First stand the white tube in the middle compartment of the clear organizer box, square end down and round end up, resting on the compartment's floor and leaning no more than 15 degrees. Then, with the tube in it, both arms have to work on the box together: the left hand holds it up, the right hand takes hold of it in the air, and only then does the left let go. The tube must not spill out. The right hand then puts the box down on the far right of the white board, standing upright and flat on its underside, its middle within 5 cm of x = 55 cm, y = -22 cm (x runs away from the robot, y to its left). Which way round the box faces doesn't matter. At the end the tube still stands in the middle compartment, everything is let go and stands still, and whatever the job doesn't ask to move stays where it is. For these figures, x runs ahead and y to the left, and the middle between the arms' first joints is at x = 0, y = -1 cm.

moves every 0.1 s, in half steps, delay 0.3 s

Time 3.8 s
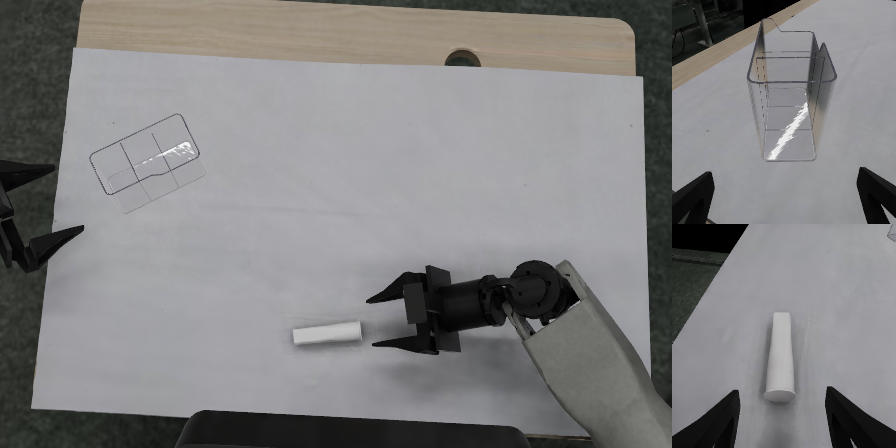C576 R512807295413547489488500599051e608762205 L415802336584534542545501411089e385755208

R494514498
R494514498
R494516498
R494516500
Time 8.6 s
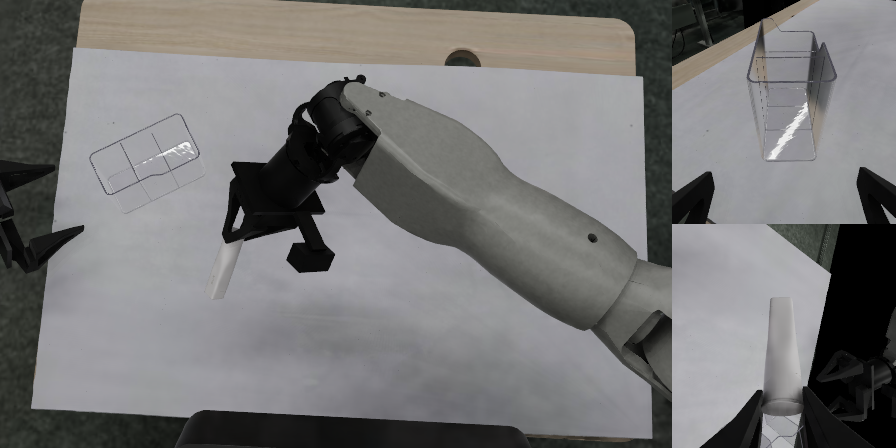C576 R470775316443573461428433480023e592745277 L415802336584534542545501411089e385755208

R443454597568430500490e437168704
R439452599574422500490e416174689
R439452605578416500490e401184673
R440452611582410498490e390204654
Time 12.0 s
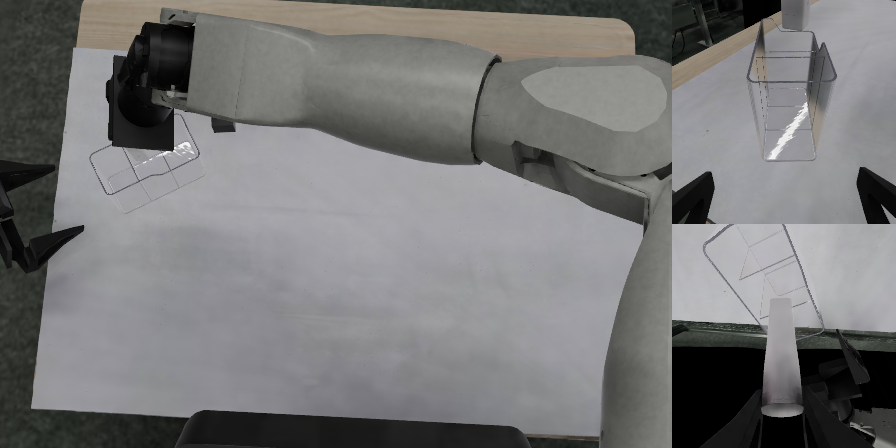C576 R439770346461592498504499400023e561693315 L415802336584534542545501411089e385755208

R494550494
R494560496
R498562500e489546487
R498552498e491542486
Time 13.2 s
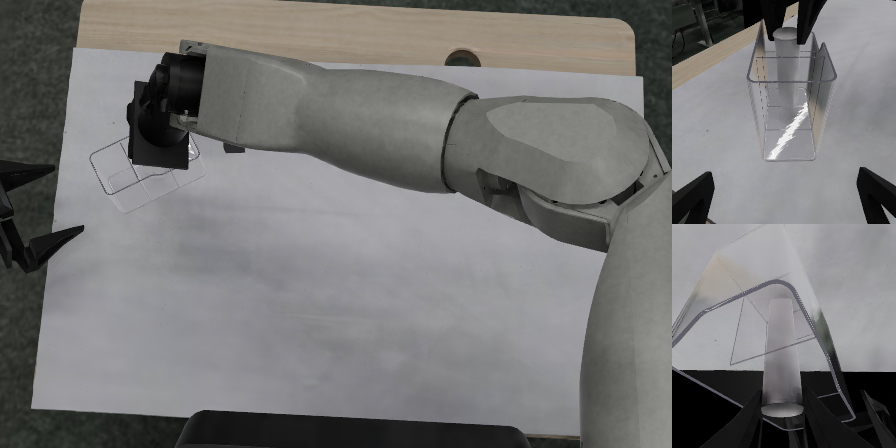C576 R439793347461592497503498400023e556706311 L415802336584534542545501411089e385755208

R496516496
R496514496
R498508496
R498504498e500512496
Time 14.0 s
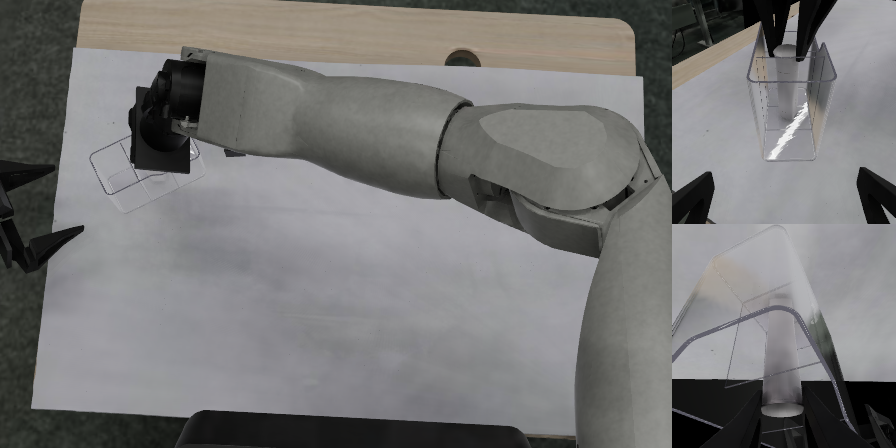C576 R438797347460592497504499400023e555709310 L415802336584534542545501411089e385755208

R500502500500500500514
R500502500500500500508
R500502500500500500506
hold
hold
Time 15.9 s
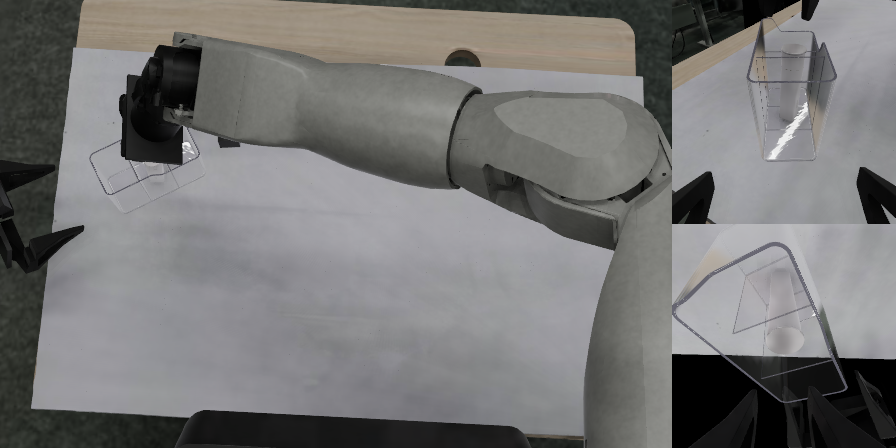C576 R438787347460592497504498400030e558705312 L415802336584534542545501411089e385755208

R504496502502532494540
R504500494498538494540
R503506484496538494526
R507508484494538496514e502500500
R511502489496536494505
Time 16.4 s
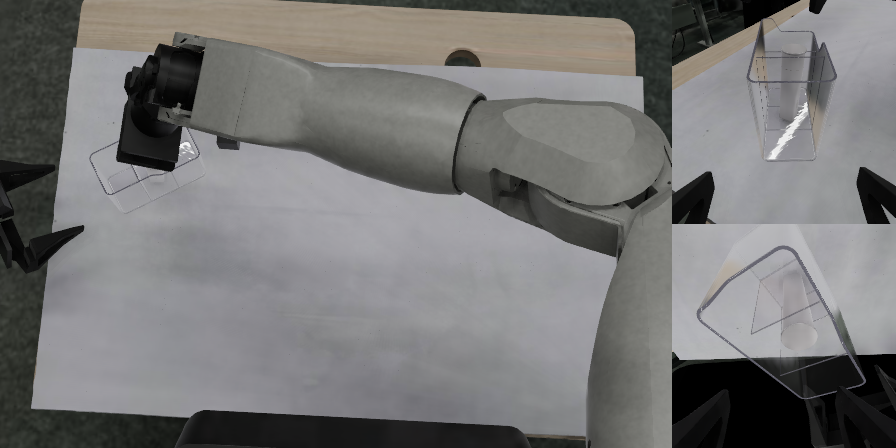C576 R439786350463593505488501401070e559708311 L415802336584534542545501411089e385755208

R512486505500538492500
R510482505500538492500
R510488497496536494500
R510494493494538496500
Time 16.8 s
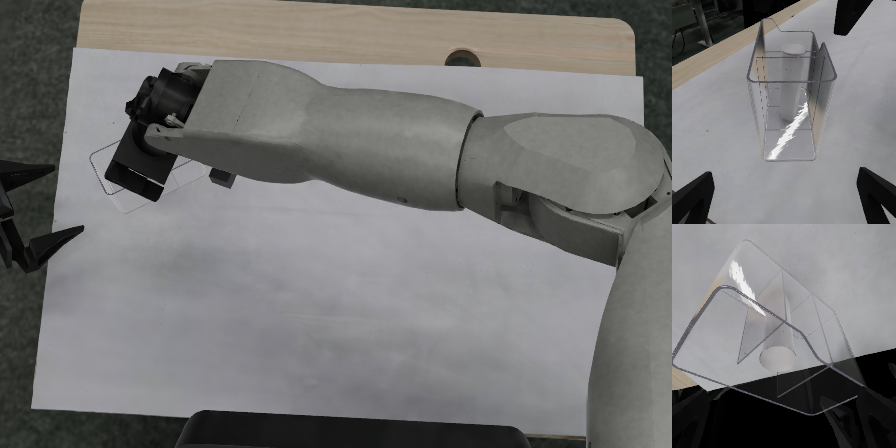C576 R441788347470595511460498409089e559711309 L415802336584534542545501411089e385755208

R515504487492538494500
R519508487492538492500e498504498
R520502491492538494500e500496502 L522502509
R520490499496536494500 L545504516
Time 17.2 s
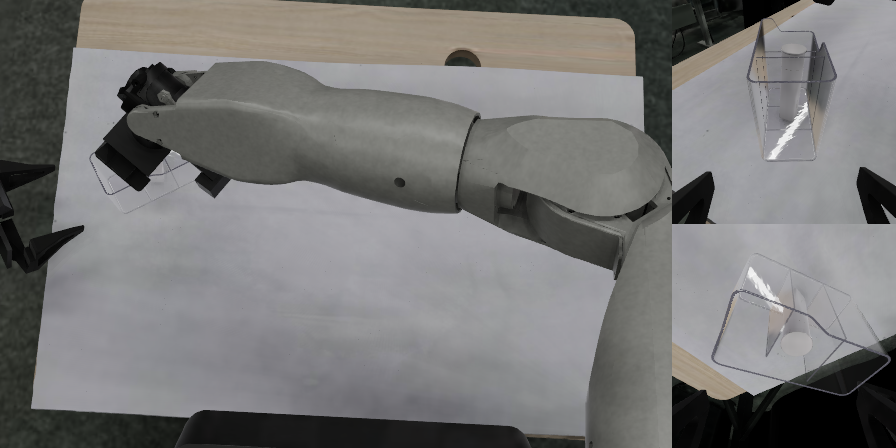C576 R443784349478596517438499421089e559712309 L415802336584534542545501411089e385755208

R520484503494538496500 L559506523
R522494495492536496500 L561502525
R518500499496522496500 L537500520
R516502497494518496500 L527498519
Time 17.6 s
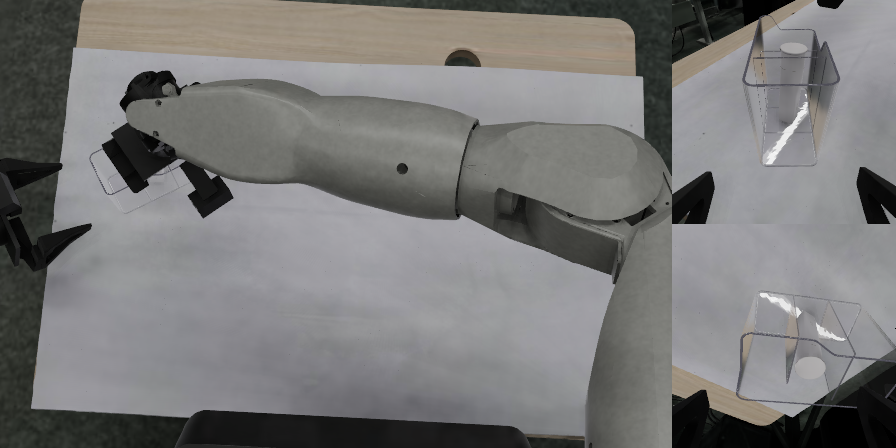C576 R449785347488598515417499444089e559714308 L419803337583535542545501411089e386756209

R514498495492520498500e503526488 L527500519
R514496497494520498500e505530486 L527500519
R514506493496518498500 L525500515
R516510491494516498500 L521500511
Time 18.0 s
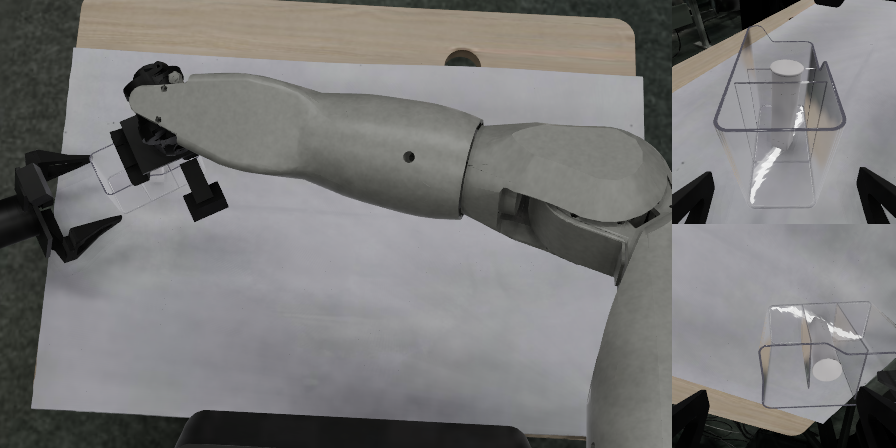C576 R453784347494599512409499459089e560715307 L427804340584535542545501411089e390758211

R514502495494516498500 L517500511
R514498499496514498500 L515500511
R512496501496514500500 L515500513
R514498497494516500500 L515502511
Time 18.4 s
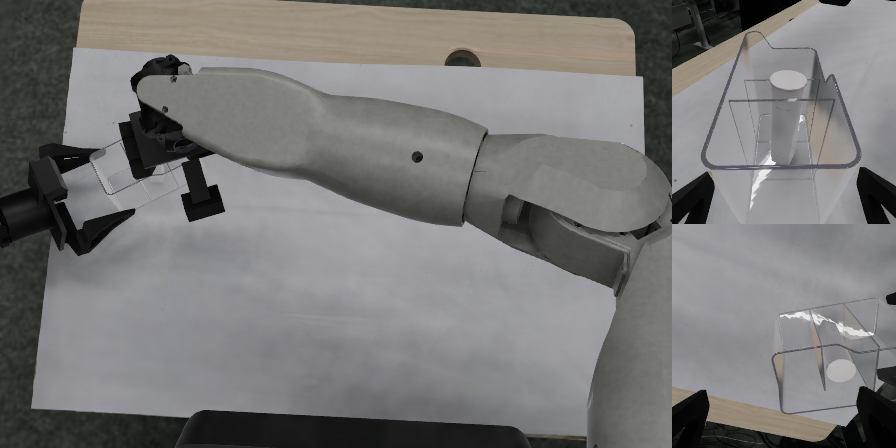C576 R456785347496599510405499470089e561719306 L431805342584535542545501411089e391759213

R512500497496512498500 L513500509
R504502498 L506500506
hold
hold
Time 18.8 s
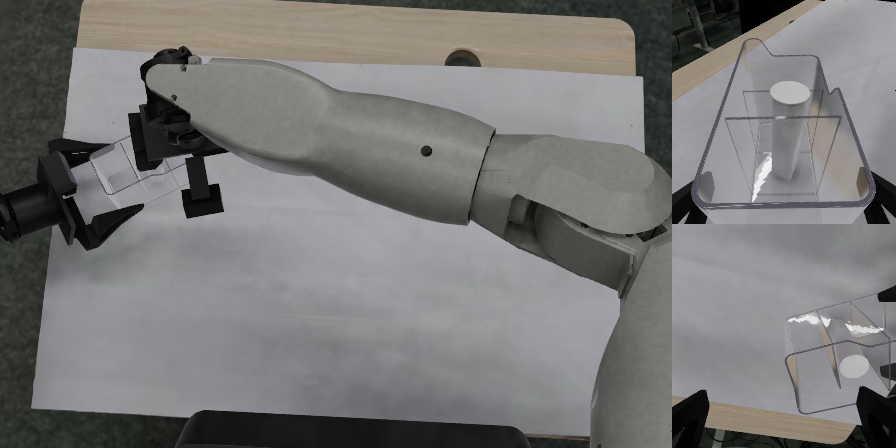C576 R459784347497600506402499480089e562719305 L433804344584534542544501410089e392760214

hold
hold
hold
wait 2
R516498497494516500500 L500500500498500500494
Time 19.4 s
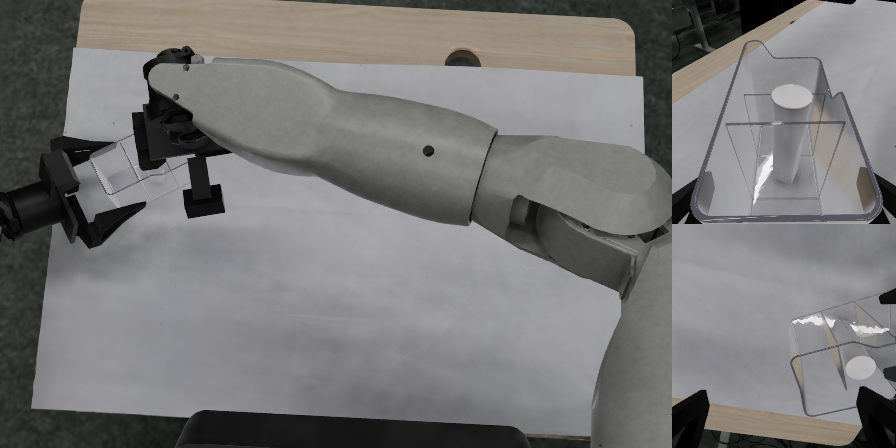C576 R460784347498600506402499482089e563720305 L434804344584534542545501411089e393760215

R532498494488530501500 L500500500498500500494
R544498496486536501500 L500498500500500500488
R552502499484538499500 L500498500500500500488
R552502497482538501500e542492500 L500500500500500500488
R548502493482536503500e544486502 L500500500500500500488
R552498499484536501500 L500500500500500500488
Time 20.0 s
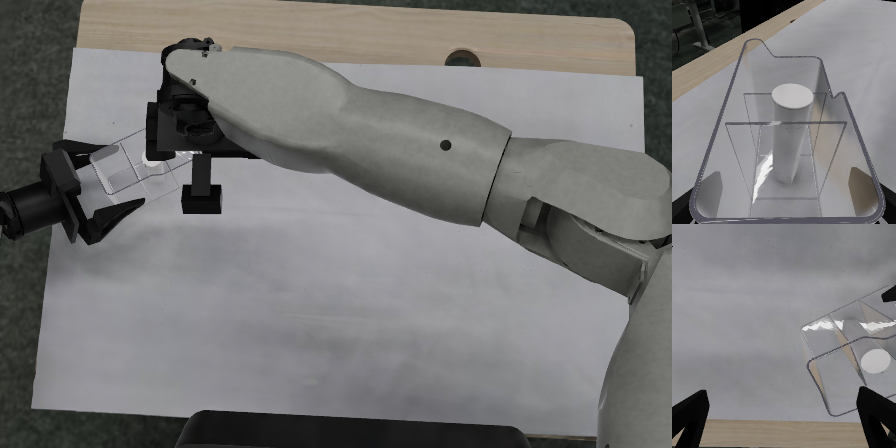C576 R465783345498600498400498503089e566721304 L434805344584535542545500411076e393760215

R554492507486536503500 L500498500500500500488
R552496499482536507500 L500500500500500500488
R556504491480534507500e559500485 L500500500500500500494
R558510489480534507500e563498483 L500500500500500500494
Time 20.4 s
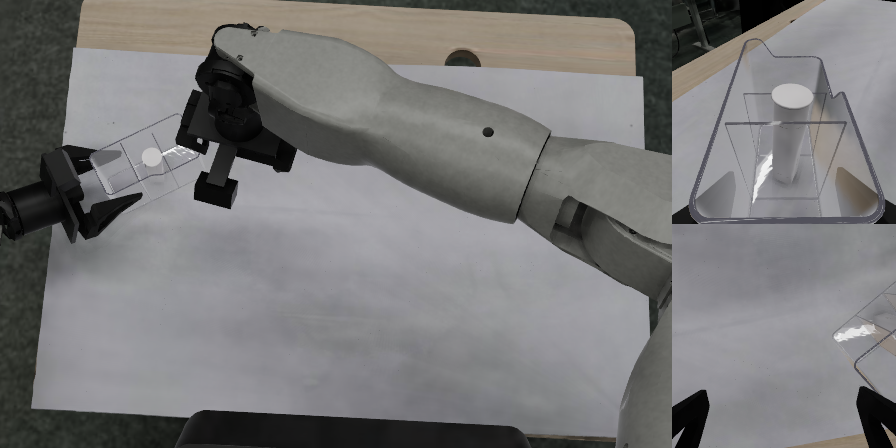C576 R474783344494599486404499529089e574721303 L434805344584535542545500411062e393760215

R558502497482534509500 L500500500500500500494
R554496501483534513500 L502484498500500500504
R556500499481534515500 L506468498
R556510491481532515500 L528452493500506500500
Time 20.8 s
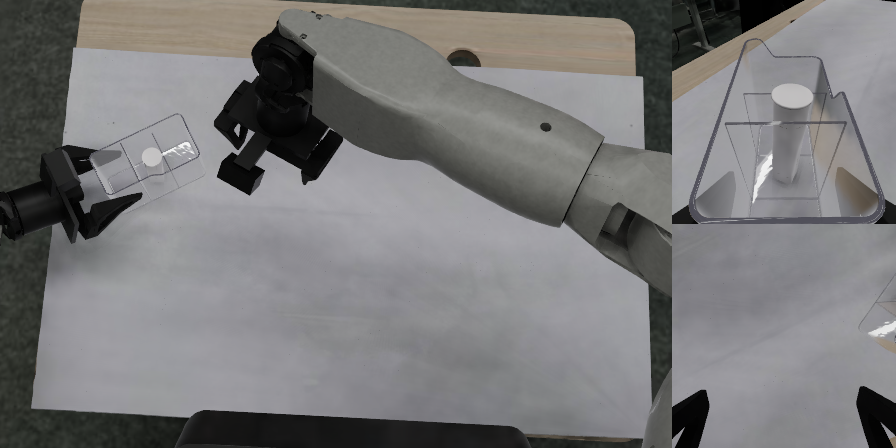C576 R483783342484595474414500552089e585722299 L434805344584535542545500411062e393760215

R554514489481530515500e562514461 L540442490502508498500
R536510492488518509500e541504476 L530454494502506498500
R534502498491518511500 L540462492502506498500
R534496498489524517500 L551466487500508500500
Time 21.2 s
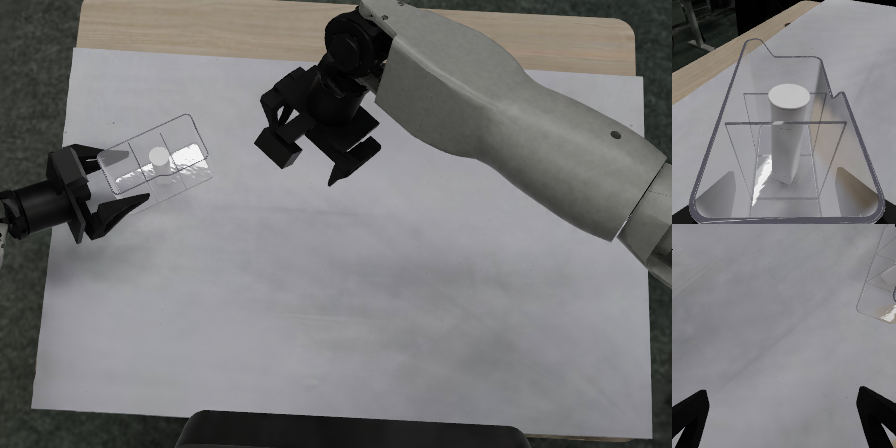C576 R493782341467589468429499570089e596725293 L438800343584536540543499410062e392760214

R528498497489518515500 L543472488502508500500
R542516492487518511500 L547474487502508498500
R540512494487522517500 L555474487500508500500
R528504497491518515500 L546476492502508500500
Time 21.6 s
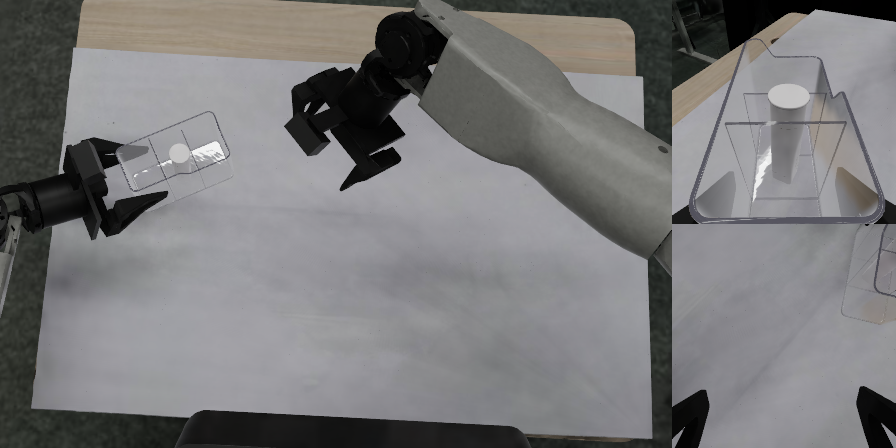C576 R496780341454582467439497579089e604726288 L445793342586536537540500408062e392760213

R534510494491516515500 L552476489502510498500
R530504496489520521500 L558478489502510498500
R522504495491514517500 L548478493502508498500
R530512490491514517500 L556478491502508498500
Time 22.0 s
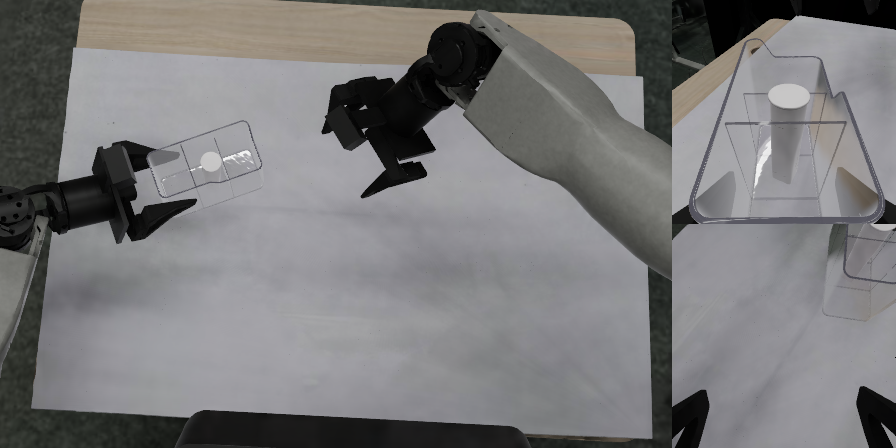C576 R505782340441574467451500587089e611730279 L456790338588536531534500406062e392760214

R524506497491518522500 L558482489502508500500
R520506497491514519500 L548480493502508498500
R522514493493510514500 L544482496502506498500
R514506497495510516500 L540486496502506498500
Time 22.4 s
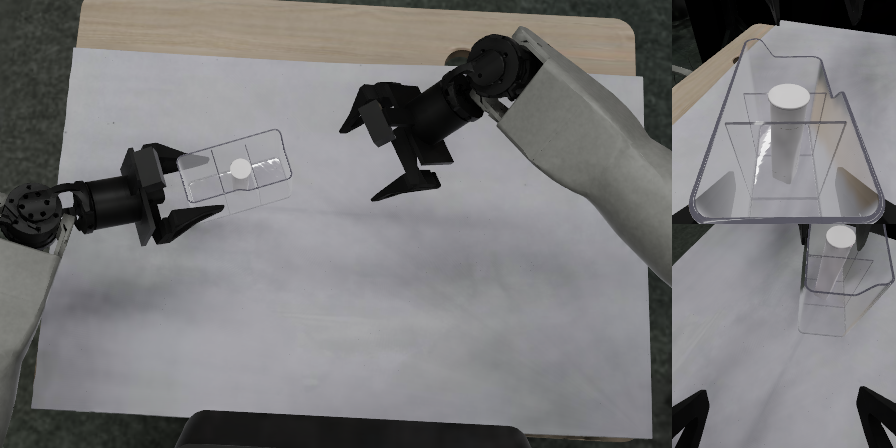C576 R508781339427562470461499592089e616733273 L465788336589537526528500404062e394761215

R510504499495510514500 L538484494502506498500
R512508497495508510500 L532486496
R510506499497508510500 L526488497502504498500
R510504501499508510500 L520490499
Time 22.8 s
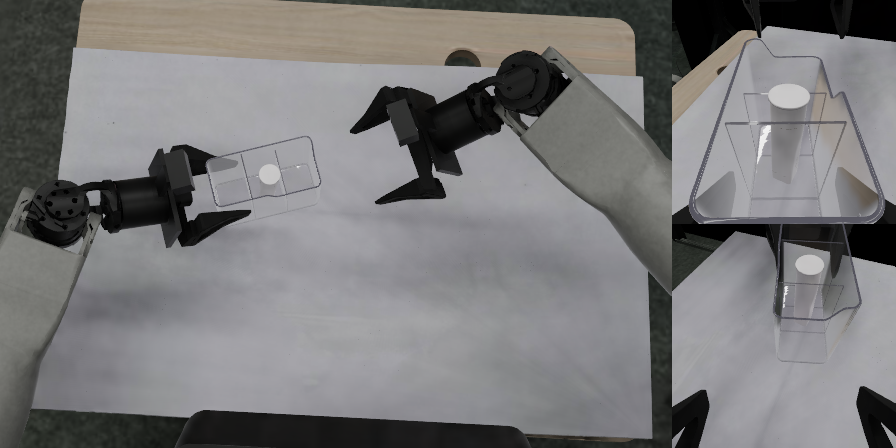C576 R510781338418551473468499595089e619736267 L474786334590537522524500403062e396762216

R508504500499508512500 L518490501
R508506500497506512500e499518478 L518490499502504500500
R510508499497506512500e497520478 L518490499
R506510498497506512500 L516490499
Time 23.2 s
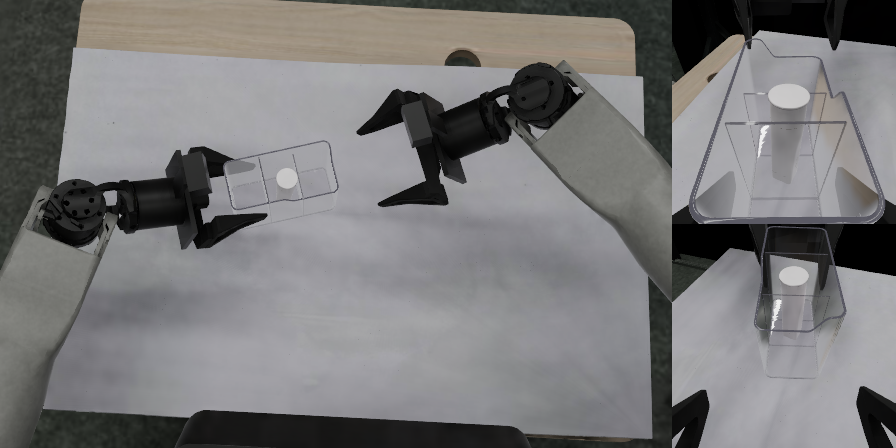C576 R511781338413543476473500596089e620738263 L478785333591536520522500402062e397763217

R502508496497504510500 L512490499
R500506498 L508492500
L504492502
R498496502 L502494502
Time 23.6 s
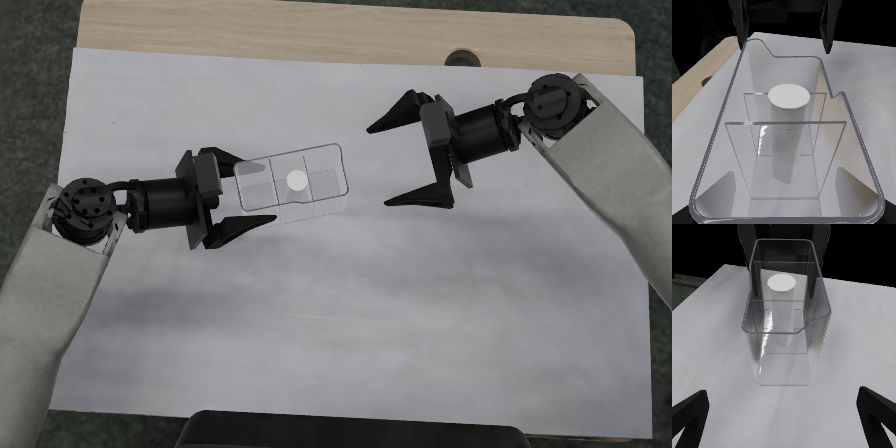C576 R513781339409536479477499597089e620740260 L481785333591537519520500402062e398763218

R498496502 L502494502
L502494502
L502496500
hold
hold
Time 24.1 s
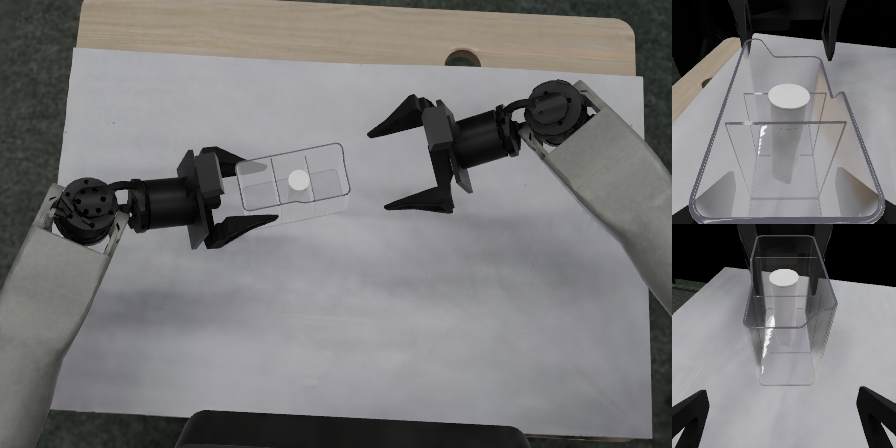C576 R513783338408534479478501598089e620741259 L481784333591536519520500402062e398764218

hold
R474502497
R448506495500500504500
R456504494
R457506488
R463508490
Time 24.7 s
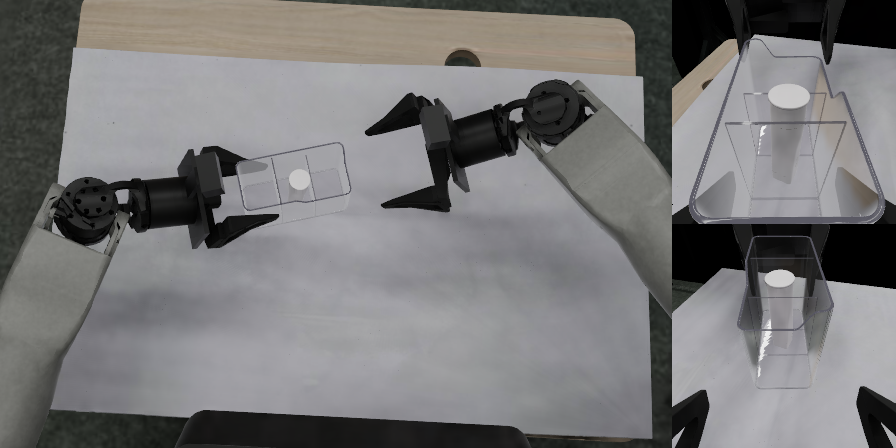C576 R511783338408534480479499598089e619741259 L482784333591536519520501402062e398764218

R467510490500500500500
R478508491
R478508491
R480508491
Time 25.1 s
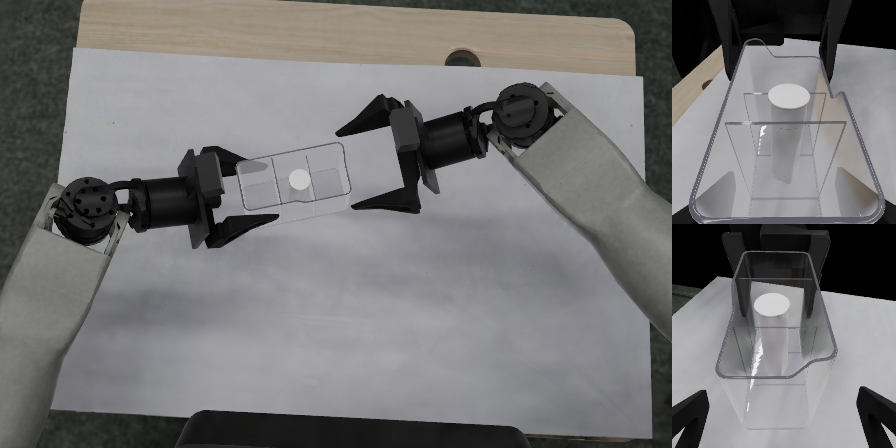C576 R503783338407532480479498598089e615744260 L482784333591536519520501402062e398764218

R482506493
R483508491
R486508493
R486508493
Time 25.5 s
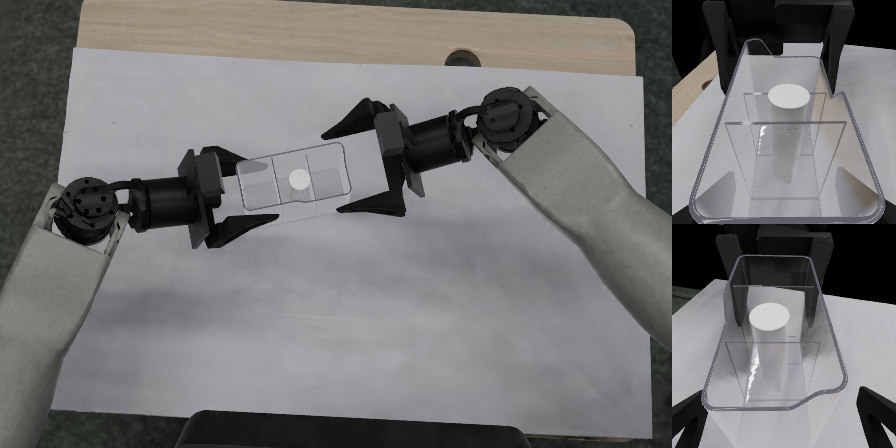C576 R499783337407532481479498598089e612745261 L482784333591536519520501402062e398764218

R484506493
R488506493
R494506494
R500506496
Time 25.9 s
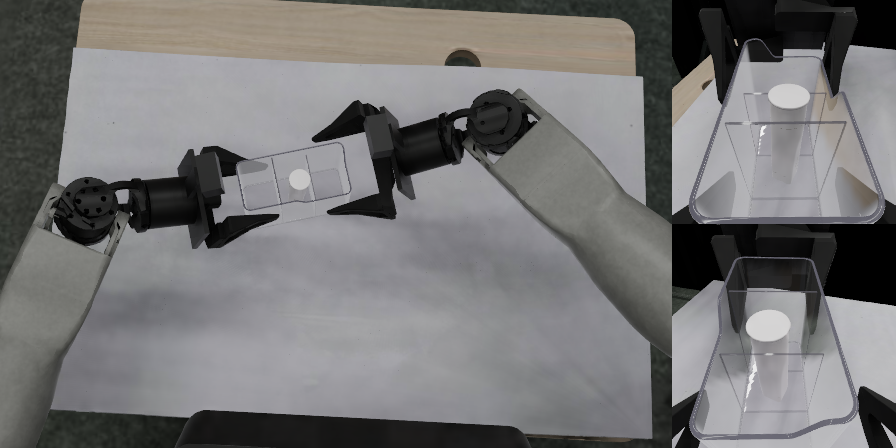C576 R496784336407532481479498598089e611746261 L482784333591536519520501402062e398764218

R502506496
R500504496
R502506496e494508494
R502504496
R500504496
R498500498
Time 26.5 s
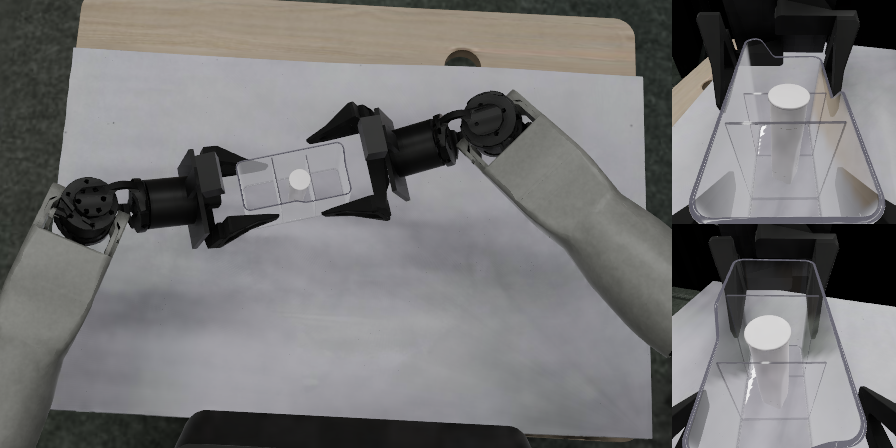C576 R495784336407532481479498598089e610746261 L482784333591536519520501402062e398764218

hold
hold
R500498498500498500494
R502498494500498500494
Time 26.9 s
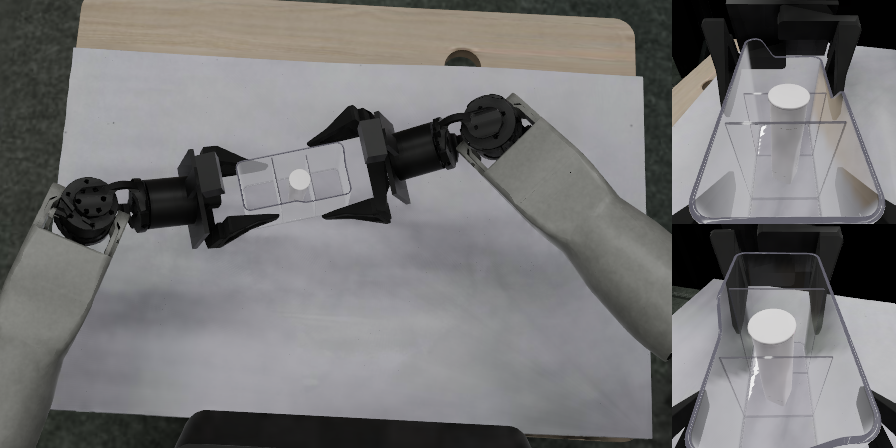C576 R495785335407532480479499598089e610747261 L482784333591536519520501402062e398764218

R502498498500500500488
R502500500500500500488
R502502500500500500488
R502502500500502500488
R502502500500502500488
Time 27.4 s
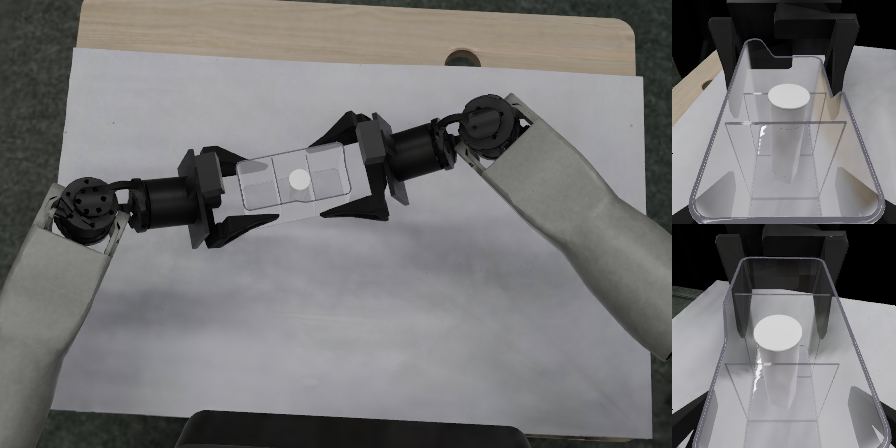C576 R494785335408532479478499598076e610747261 L482784333591536519520501402062e398764218

R502502500500500500488
R500500500500500500488
R500500500500500500494
R500500500500500500494 L500500500500502500528
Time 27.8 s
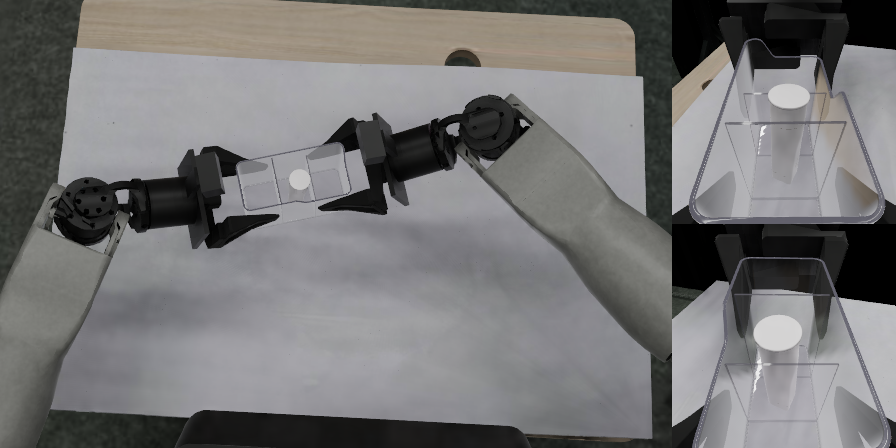C576 R494785335407532479478499598062e610747260 L482784333591536519520501402062e398764218

R500500500500500500494 L500500500500502500528
R500500500500500502504 L498502502498500500519
L498504502
R500496500
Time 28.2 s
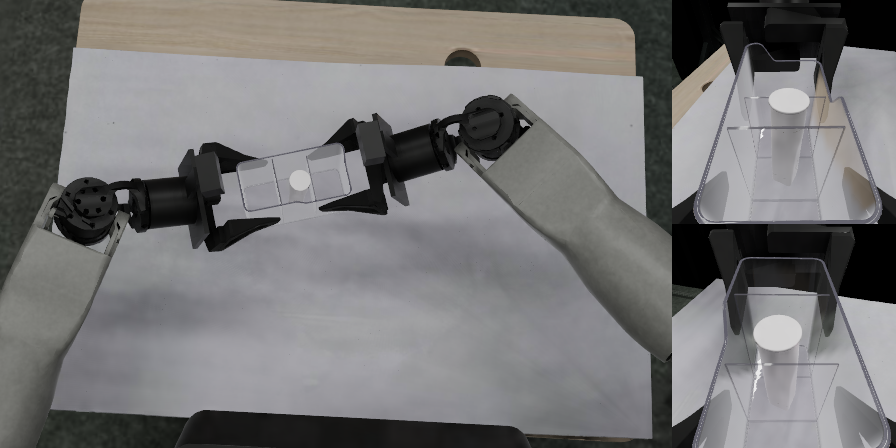C576 R494785334408532479478499598062e610747260 L482783333592535519520501402079e398764218

hold
hold
L470502494
L441500487
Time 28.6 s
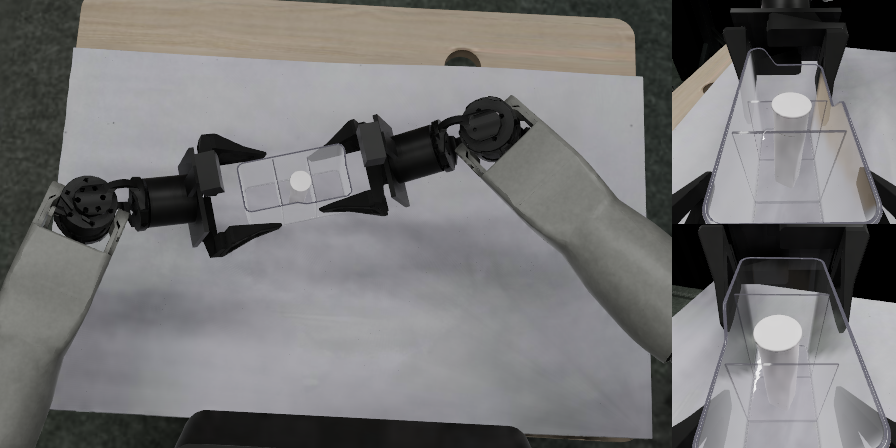C576 R494786334408532480478499598062e610747260 L482783333592535519520501402089e398763218

L447502489
R516500505500504500500 L443506485
R532502506500508498500 L439500481
R534504506500508498500 L445500483
R548506507498512498500 L441500483
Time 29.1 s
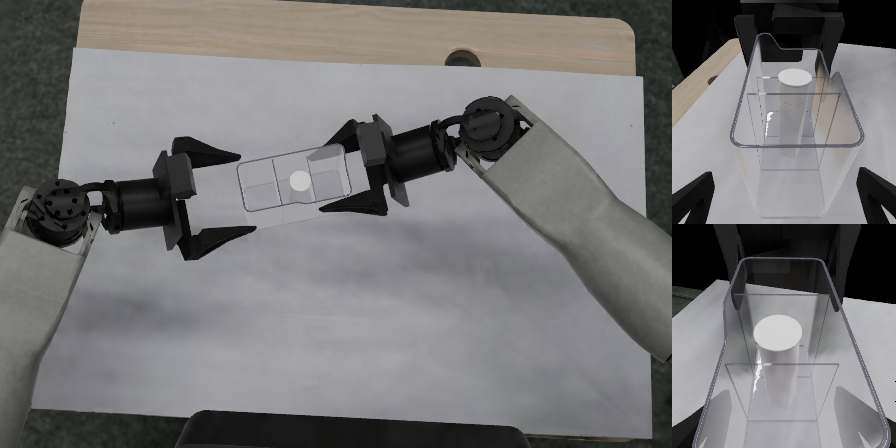C576 R494785334407532480478499598062e610747260 L474783332592535519520500402089e394761216

R561508511498516498500 L433492483
R565508509500514498500 L433490481
R571514508500514498500 L431492482
R569510510500516498500 L433490479
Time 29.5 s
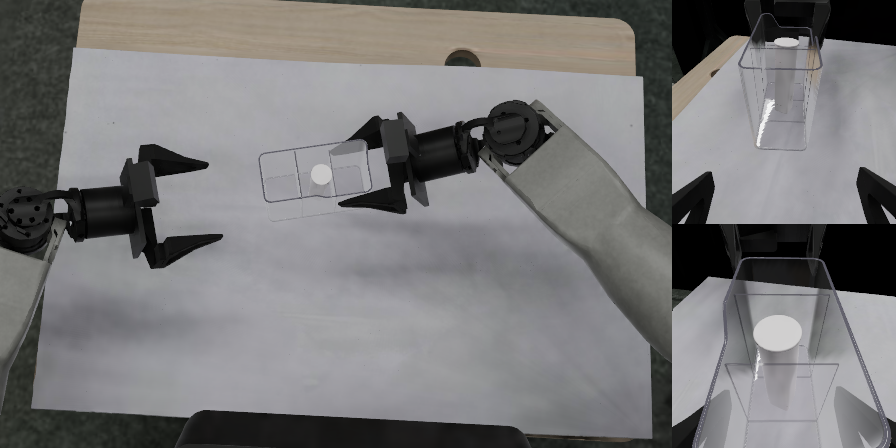C576 R501785336406532485484499599062e614746257 L465782329592535518520500402089e390759213

R565510509498516498500 L433490481
R569512508498516498500e528494460 L459496488
R573512510500518498500e528494458 L488502493
R562514505500514498500 L502504494
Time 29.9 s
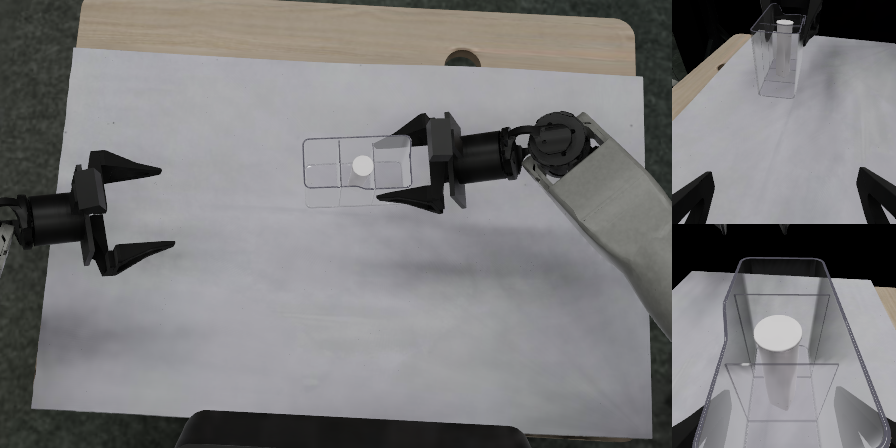C576 R515786339405532496496499600062e622744250 L450778326592534518520500402089e383754208

R564518501498514498500 L502502496
R569516508498516498500 L502502498
R563514511500516498500
R569518510500514498500
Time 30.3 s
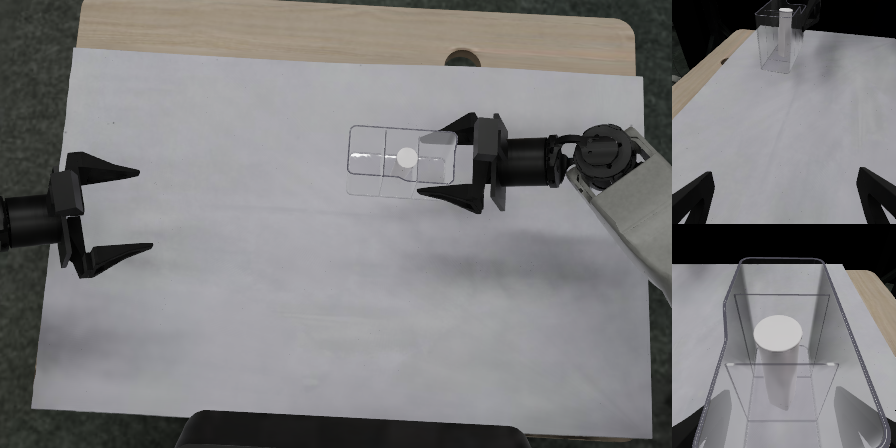C576 R528788341406533507507500600062e628742243 L445778326592536519520500402089e381751207

R573518512500518498500
R565516511498516498500
R567520509498516498500
R569526508498516498500
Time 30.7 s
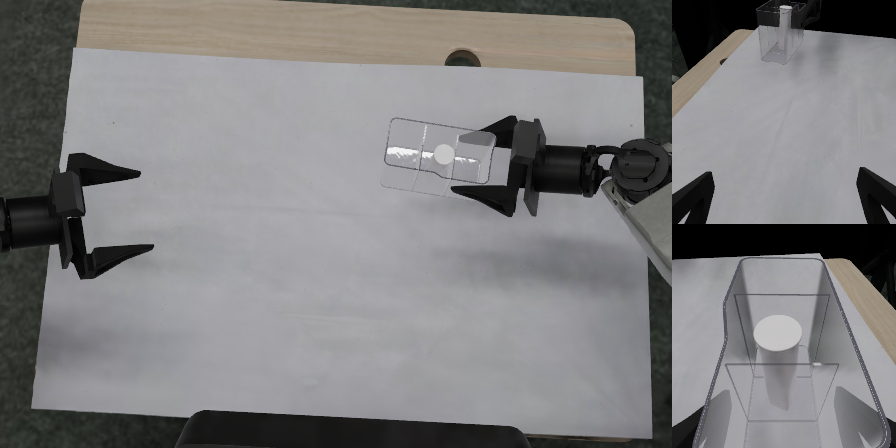C576 R539790343407533517518500598062e632739238 L445778325592536518520500402089e381751207

R563526509500514498500e507500476
R560530507500514498500e503506478
R556534507498514498500
R548538503498512498500
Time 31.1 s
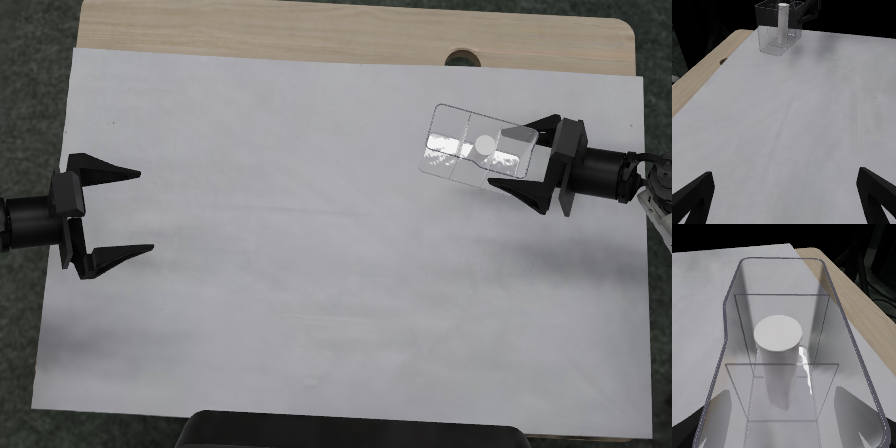C576 R552793346410533527529500596062e635737234 L445778325592535518520500402089e381751207

R534526502498508498500
R524522505
R518522505500504500500
R514522505
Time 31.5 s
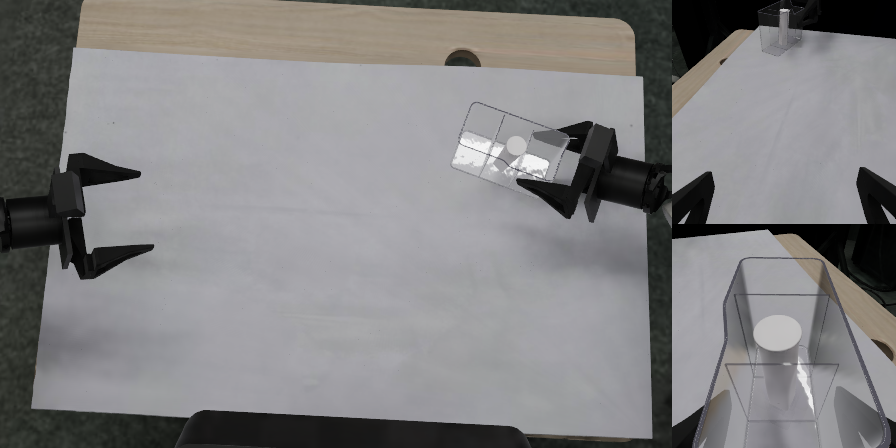C576 R562799347413534534537501593062e636738231 L445778325592535518520500402089e381751207

R508520502
R502516502
R500518500
R496516498
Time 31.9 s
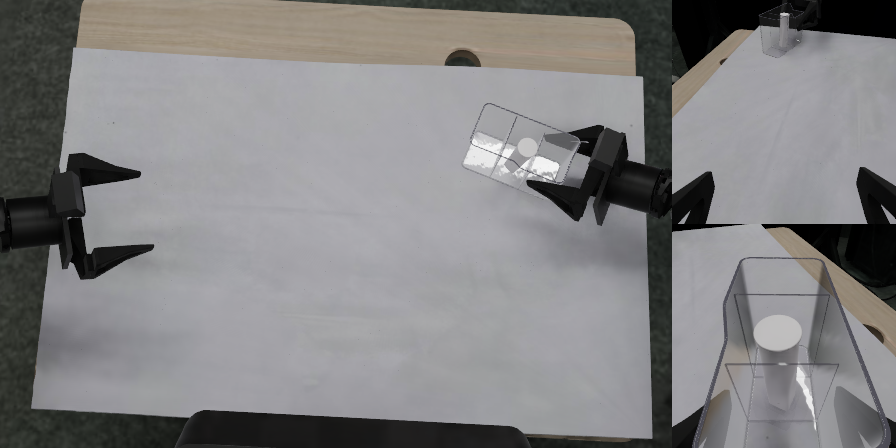C576 R566802348414535537539500592062e635738230 L445778325592535518520500402089e381751207

R496518498
R498518498
R498516498
R498510498
